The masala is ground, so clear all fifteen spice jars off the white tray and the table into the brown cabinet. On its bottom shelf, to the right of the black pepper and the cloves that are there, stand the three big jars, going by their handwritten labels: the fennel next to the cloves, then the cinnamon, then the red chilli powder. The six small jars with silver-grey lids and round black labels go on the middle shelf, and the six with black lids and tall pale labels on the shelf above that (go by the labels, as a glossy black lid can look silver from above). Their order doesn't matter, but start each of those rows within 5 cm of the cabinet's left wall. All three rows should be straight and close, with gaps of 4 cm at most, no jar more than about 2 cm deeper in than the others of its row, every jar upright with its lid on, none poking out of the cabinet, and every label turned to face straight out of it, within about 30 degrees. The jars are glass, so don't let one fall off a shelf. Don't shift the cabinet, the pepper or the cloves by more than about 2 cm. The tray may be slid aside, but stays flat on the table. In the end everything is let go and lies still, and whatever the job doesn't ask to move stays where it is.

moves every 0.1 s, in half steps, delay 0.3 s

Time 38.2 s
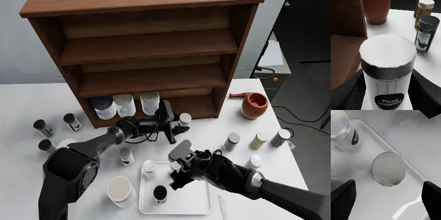C554 R512665310466587536574501568073 L519664355589538526528500404043

L461426513498450500490
L457428510498448500490
L455428508498448498490
L455430508500448498490
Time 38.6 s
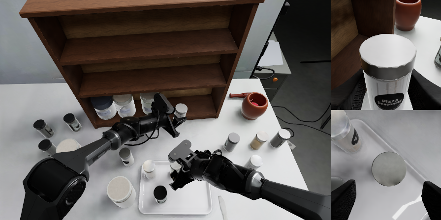C554 R512665310466587536574501568073 L514653359577541549554501416043

L453432506502450496490
L451432508502450496490
L451428510505448494490
L451424510508450497490
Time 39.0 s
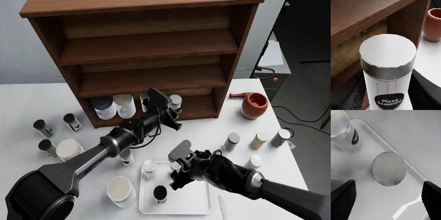C554 R512665310466587536573501568073 L508643360559541569575501434043

L449422510509448495490
L447422509510450495490
L445424509512448495490
L447430509512452495490
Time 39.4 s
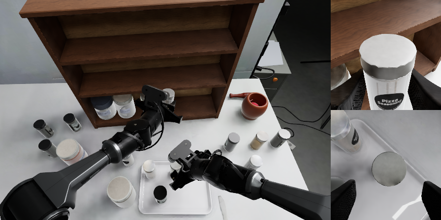C554 R512665310466587536573501568073 L501635361538540583591502458043

L451440508512458495490
L459454508512466497490
L467466509510472499490
L473470510510478501490
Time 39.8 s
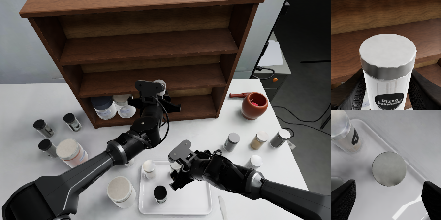C554 R512665310466587536573501568073 L494625363515536592599501484043

L477470510510482503490
L479470508510484503490
L481470508510486501490
L483472511510488501490
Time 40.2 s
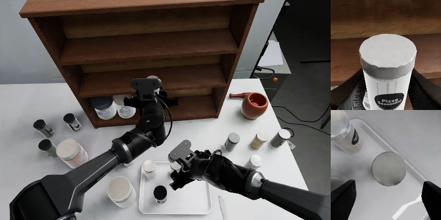C554 R512665310466587536573501568073 L489622364501533594600500499043

L485474515510490501490
L487476513508494503490
L489478511508496503490
L489480509508498503490
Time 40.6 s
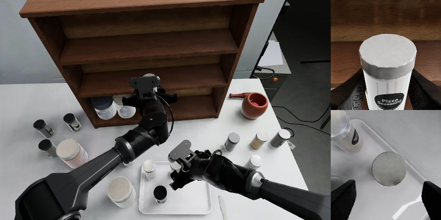C554 R512665310466587536573501568073 L487620364494532595600500506043

L489480507508498503490
L489480507506498503490
L489482507506498503490
L491484505506498503490
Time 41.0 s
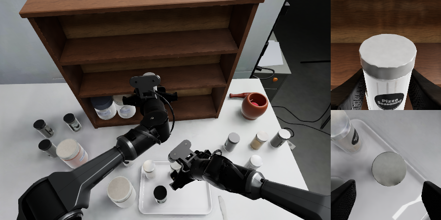C554 R512665310466587536573501568073 L487620365493531595600499508043

L494488503
L496492502
L498496502
hold
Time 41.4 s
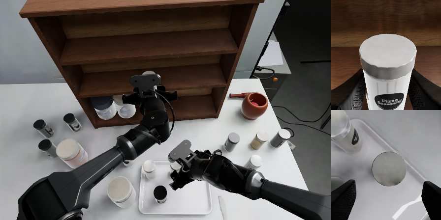C554 R512665310466587536573501568073 L487618365493529595600500507043

hold
hold
hold
R493516507 L498502518
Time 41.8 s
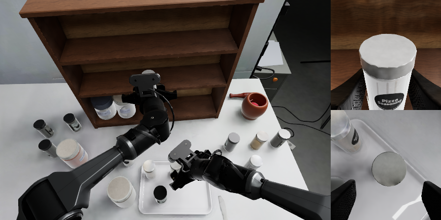C554 R512665310466587536573501568073 L486617366492528596600501508043

R484534517 L497500536
R482542520 L496504550
R480540520 L499508552
R484532519 L503512553
R486526517 L508514551496506500490
R489520515502502500487 L508514545498506500490
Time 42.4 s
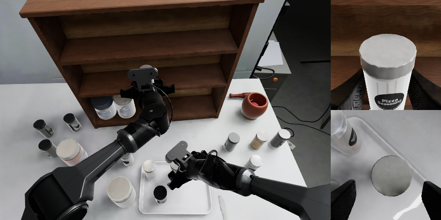C554 R510670312466587535573501568073 L484616370490526596599500511043

R491516515502502502487 L509514539
R493506513502502502487 L509516529
R493498509504500502493 L510516521
R495496510502500502492 L511518513
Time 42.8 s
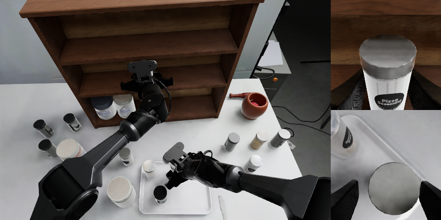C554 R508676313467588535573501568064 L483618380489527596599501511043

R495494508502502502494 L511520509
R495494508502502502460 L511516507
R497494508502502502460 L512514505
R495494508502500502460 L510510503498504500522
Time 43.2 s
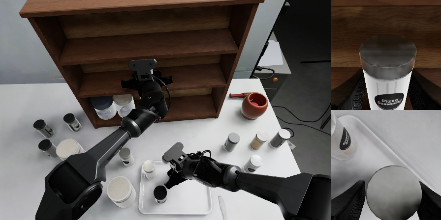C554 R508677314467588535573500568052 L483619383489527596599501511043

R495494506502500502460 L510508501498504500522
R495476506502500502460 L510506501498504500519
R498460504 L510506501
R499454508502502500490 L509506495
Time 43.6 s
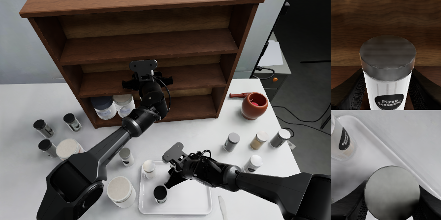C554 R508678314467588535573500568041 L483621384490527596599501510053

R501454512500504500490 L507506487
R503460534500512500490 L506506478
R505462555500516498490 L503504470
R506470573498522498490 L508500461
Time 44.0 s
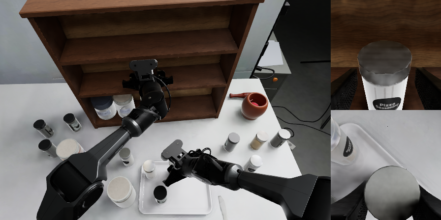C554 R507674315467587536574501568041 L483620384491527596600501510064

R507484579496524496490 L508496453
R511496581494526495490 L509494445
R513502579496528496490 L505496442
R515504582498528498490 L503494442
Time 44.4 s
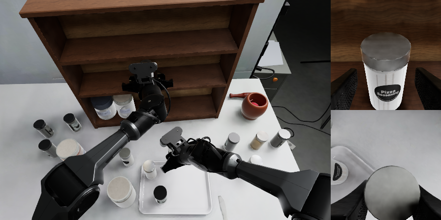C554 R506668325470587539579500561041 L484621380492528596600500509064

R517506582498526498490 L501494442
R519508582500526500490 L499476446
R519510578502524500490 L496460449
R515506552502516500490 L495466463
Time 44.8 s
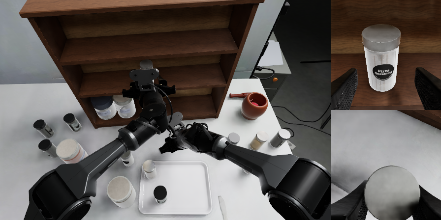C554 R507668339477588542588500548041 L485619372493528596600500508064

R513508539502512500490 L495468463
R511508533502510500490 L495472463
R509508531502510500490 L497472464
R506510523502506500490 L497470468498500500500
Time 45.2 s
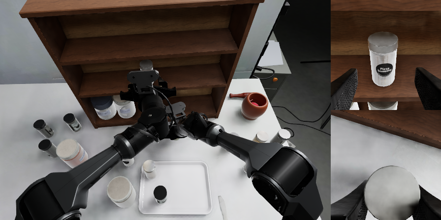C554 R509671351481587545593501537041 L485613366492526596600500508064

R503510512 L497474472
R499510508 L498478476
R499508506 L500482478
R502510504 L499490484
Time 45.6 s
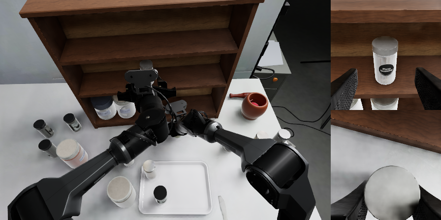C554 R511674355484588545594500533041 L485609361492527596600501508064

R502512502 L499494488
R504514500 L499498490
R504516496 L499498490
R504512496 L499498490
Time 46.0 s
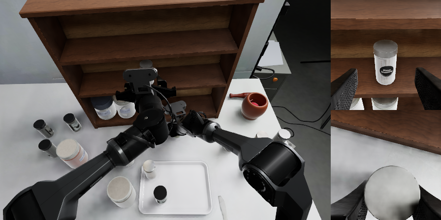C554 R510675356483587546594500533041 L485606360492527596600501508064

R504508496 L499498490
R504502496 L499500494
R504502496 L500502496
R504500496
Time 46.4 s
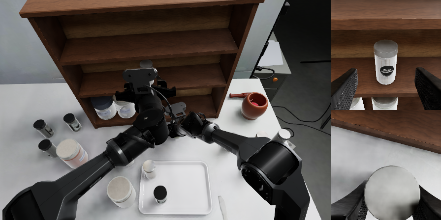C554 R510677356483587546594500533041 L485606359492527596600500508064

R504500496
R504500498
hold
R500496500
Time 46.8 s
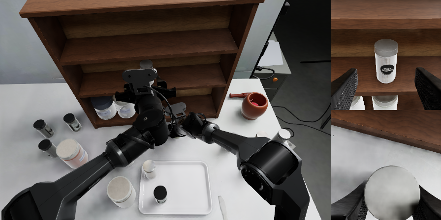C554 R510678356484587546594500533041 L485606358492527596600500508064

R500496500
R500496500
R500496500
R500496502
R500496502
R500496500
R498496500
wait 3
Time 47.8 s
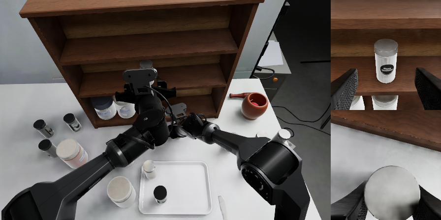C554 R511678356484587546594500533041 L485606358492527596600500508064

R500500500500500500534 L503512486496502498511
R500498500500500500534 L504522474490504497511
R500500500500500500528 L508538457482504494505
R500502500500500500508 L509548447476504494500
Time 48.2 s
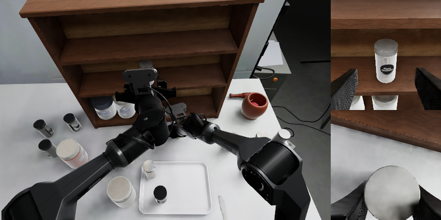C554 R511678356484587546594500533041 L485606358492527596600500508064

R500504500 L510556437472506496500
R500504498 L508558432470506497500
R502504498 L508560432470508497500
R500504498 L506560432472508498500
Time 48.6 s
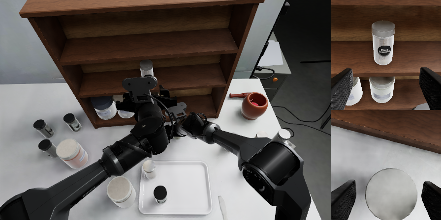C554 R510677356483587547594500533073 L486611351495536593600498506074

R500504498 L506562432472508498500
R500504498 L506562432472506498500
R502504498 L508562434472508500500
L508564434472508500500
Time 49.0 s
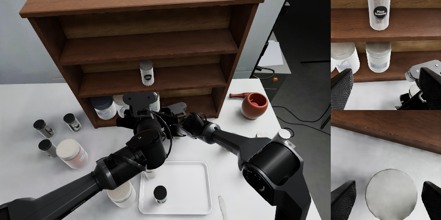C554 R510677356483587547594500533073 L488620340500551586600497502074

R503488490 L510564435472508500500
R506474482 L512566435472508500500
R511452471 L512564435472508500500
R513438463 L512564433472508500500
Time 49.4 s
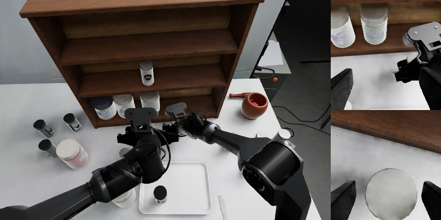C554 R511677356483587547594500533073 L489630329504564577600496499074

R513448463502496502500 L514562433472506498500
R511464465504492502500 L514562433472506498500
R511488471512484505500 L514560431472506500500
R508500481519480510500 L514558429472508500500
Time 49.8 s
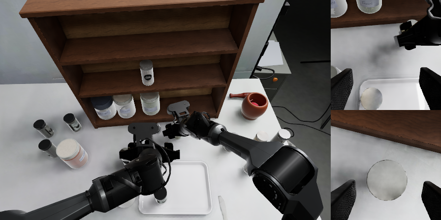C554 R512670353483586548595501533073 L490640318507575566600495496074

R505506488527474516500 L515554427472508500500
R508506497530472519500 L513554427472508501500
R510504503534470519500 L513552427472506501500
R508502505534472519500 L510550433474506502500
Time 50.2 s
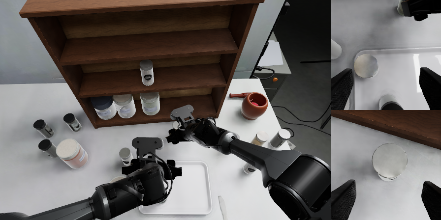C554 R514668347476582551591502540073 L492650306508584553600494494074

R503496506527478514500 L506540450480504500500
R501494506527480514500 L504538460484504503500
R501498506525480514500 L505534466486504501500
R504504504523482514500 L507534468486504501500
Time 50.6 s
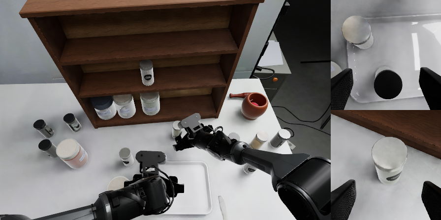C554 R516671347460570559584503554073 L493656295509591540599494492074

R502508502515488507500 L506528478490502501500
R504510502519484512500 L505526486494502501500
R508514505525480516500 L505526490
R508512503519484514500 L505522494
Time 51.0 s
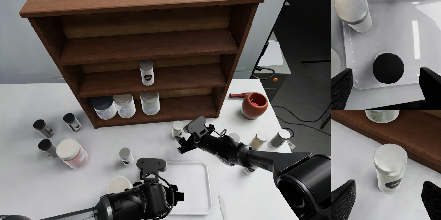C554 R517670347449559562579503562073 L493660290509594534599494491074

R506510501519486516500 L504518496
R506508503520486518500 L504514498
R508510503521488516500 L504512498
R508512503519488516500 L504512498
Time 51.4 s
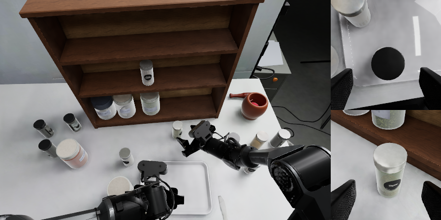C554 R518672348438547563572502569073 L493662288509594532599494490074

R506512505519490516500 L504512498
R504510502513494511500 L504508498
R502506502507496507500 L502506498
R502504502
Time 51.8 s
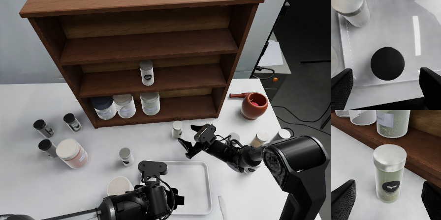C554 R518673348431535563568501574073 L493663288509594531599494489074

R504504502
R504504502
R504504502
R504504502
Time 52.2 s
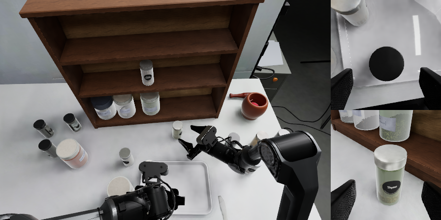C554 R518674348427528562565501576073 L494664288509595531599494490074

hold
hold
hold
hold
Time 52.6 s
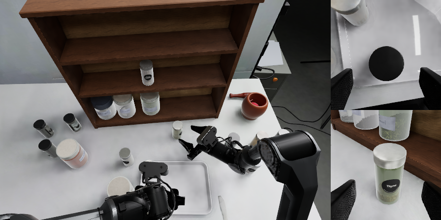C554 R519675348427528562565501576073 L494664288509595531599494490074

R487508511500496500500 L501518506496500504500
R476516522500490500500 L503538510493500507500
R467520529500486500500 L505546514493500507500
R463522529500486500500 L505544516495500508500
R466520525498490498500 L505534516
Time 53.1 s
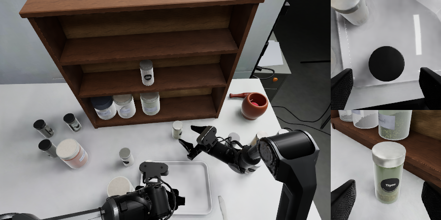C554 R518676349427528562564501576073 L494666288508595530599495490074

R466518521496494498500 L503528516498500504500
R469514515 L503522516498500502487
R473512514 L501518514498502502487
R477510512498500500487 L501510512500502500487
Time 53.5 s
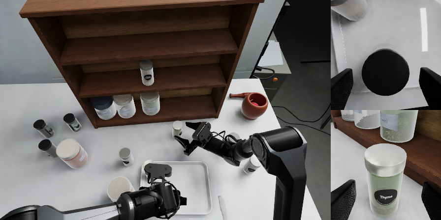C554 R514678354423527558560500580073 L495673289503596527600499490074

R481508512498500500487 L501502510500502500493
R487506509498500500487 L499500508500500500492
R491502505498502498493 L499500508500500500494
R496502504498502498492 L499498508502500500460
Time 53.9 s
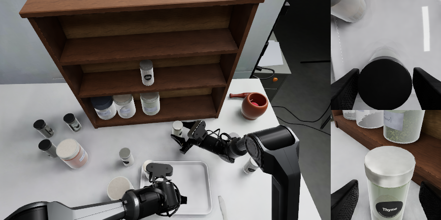C554 R510680356422527556558500581067 L495677290502597526599501490059

R496502504498502498495 L499498508502500498460
R496500504498502500460 L501498506500500498460
R496500504498502500460 L499498506500500498460
R496500504498500500460 L500480504500500500460
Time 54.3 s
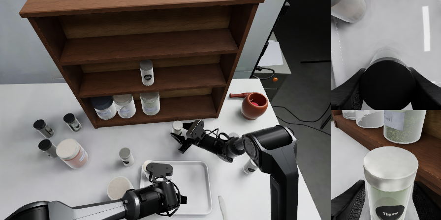C554 R509680357422527556558500581051 L495677290502597525599501490043

R498500502498500500460 L500464502
R498482500498500500460 L501440506502500496490
R500466498 L501422510503500492490
R498440500498500498490 L490402519503502484490
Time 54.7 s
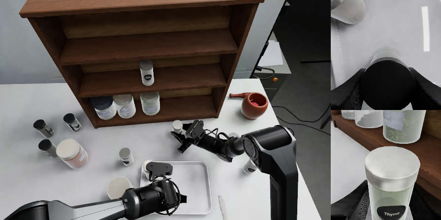C554 R508680358422528556559500581041 L495676291502597525599501490043

R496418500500500498490 L479390528506504480490
R492396503494504495490 L457382536508504479490
R489386507487510491490 L440382541508504479490
R491386511487516489490 L435406534507504485490
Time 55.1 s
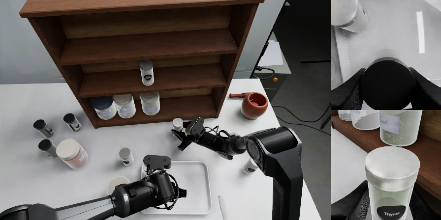C554 R509676358424531557560501580041 L494665294507596527599495489043

R493390513489522489490 L440432525505506490490
R495402512491522491490 L450452518505504494490
R497404508493526493490 L450464516504504496490
R497402506496530496490 L446468515
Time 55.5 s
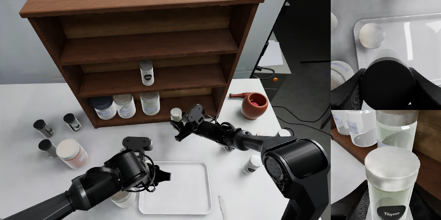C554 R507661360429540559565503576041 L485649301517594531598486488043

R498408504498528496490 L449474511
R495404506502534498490 L439484511502504502490
R495398506504540498490 L429488512
R498422504506532499490 L447492505
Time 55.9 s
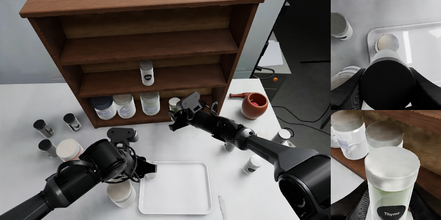C554 R507647361441547566576504565041 L477643305520592533598484486043

R499426506510534503490 L446498503502502504490
R499426508514538503490 L436502502499500506490
R501418514520546504490 L421508505499500506490
R497418516524546504490 L419510507499500506490
